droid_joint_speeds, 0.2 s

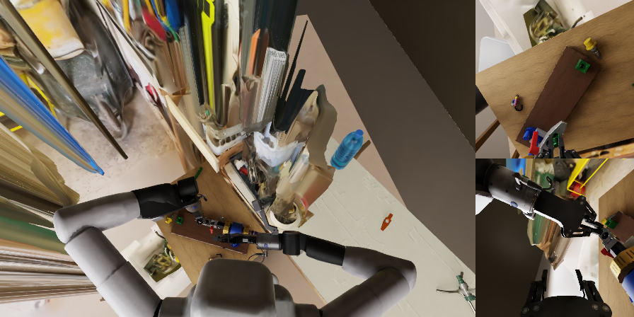R joints 58 58 -96 -123 120 11 12, 253 81 183, 3 98 -19, 34 -19 -92, 44. L joints -116 44 131 -109 107 -53 32, 337 157 112, -7 -16 -98, 95 30 -12, 8. Camera 37 12 1202, 47 2 -88, 5 -100 1

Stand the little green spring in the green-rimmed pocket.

[0.00, 0.00, 0.00, 0.00, 0.00, 0.00, 0.00, 0.37, 0.01, 0.00, 0.00, -0.01, -0.01, 0.00, -0.02, 1.00]
